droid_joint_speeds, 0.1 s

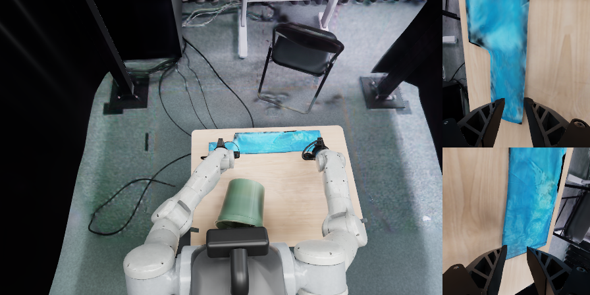R joints -68 -54 69 -52 -58 -5 33, 522 -453 60, 55 -13 -82, 83 9 55, 24. L joints 56 -88 -39 -52 52 35 -43, 525 22 53, 46 -1 -89, -89 0 -46, 24. Camera 21 32 1316, 39 -1 -92, -3 -100 0

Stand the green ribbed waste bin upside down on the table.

[-0.54, 0.18, 0.24, -0.92, 0.39, 0.24, 0.58, 0.69, 0.20, 0.39, 0.03, -0.77, -0.09, 0.02, -0.45, 0.69]
